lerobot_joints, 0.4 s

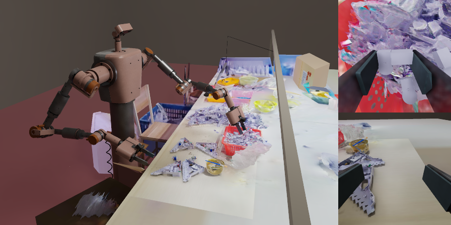R joints 60 -75 -80 -122 20 24 0, 370 -410 132, 94 0 -35, -1 -100 -1, 78. L joints -141 -92 136 -46 -21 61 -14, 776 219 93, 49 -10 -87, -36 -93 -9, 41. Camera 942 -1679 895, -32 88 -34, 94 34 0
{"right_j1.pos": 60.0, "right_j2.pos": -74.5, "right_j3.pos": -79.6, "right_j4.pos": -121.5, "right_j5.pos": 19.5, "right_j6.pos": 23.8, "right_j7.pos": -0.3, "right_grip.pos": 100, "left_j1.pos": -140.9, "left_j2.pos": -92.3, "left_j3.pos": 135.9, "left_j4.pos": -46.3, "left_j5.pos": -20.8, "left_j6.pos": 60.7, "left_j7.pos": -13.8, "left_grip.pos": 52}

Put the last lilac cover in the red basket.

{"right_j1.pos": 60.2, "right_j2.pos": -74.2, "right_j3.pos": -79.5, "right_j4.pos": -121.3, "right_j5.pos": 19.7, "right_j6.pos": 23.9, "right_j7.pos": -0.2, "right_grip.pos": 100, "left_j1.pos": -141.4, "left_j2.pos": -91.9, "left_j3.pos": 138.8, "left_j4.pos": -45.7, "left_j5.pos": -23.0, "left_j6.pos": 59.3, "left_j7.pos": -14.8, "left_grip.pos": 70}
